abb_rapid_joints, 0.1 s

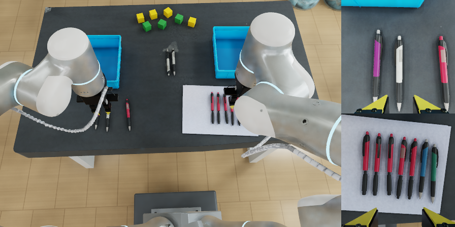R joints 86 -38 -61 137 -9 40 33, 438 -206 142, 0 0 -100, 1 -100 0, 44. L joints -21 -21 24 114 44 32 -27, 451 280 89, 1 -1 -100, 1 -100 1, 22. Camera 72 58 967, 38 -3 -92, -3 -100 1
T_ROB_R: MoveAbsJ [86.4,-37.7,-61.0,136.7,-9.4,39.8,32.8], vmax, fine, tool0;
T_ROB_R: g_MoveTo 43.8;
T_ROB_L: MoveAbsJ [-20.5,-21.0,24.3,114.3,44.1,31.6,-26.6], vmax, fine, tool0;
T_ROB_L: g_MoveTo 22.2;

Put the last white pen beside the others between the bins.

T_ROB_R: g_MoveTo 44.6;
T_ROB_L: MoveAbsJ [-16.9,-25.9,25.0,112.8,44.8,36.7,-26.3], vmax, fine, tool0;
T_ROB_L: g_MoveTo 22.7;
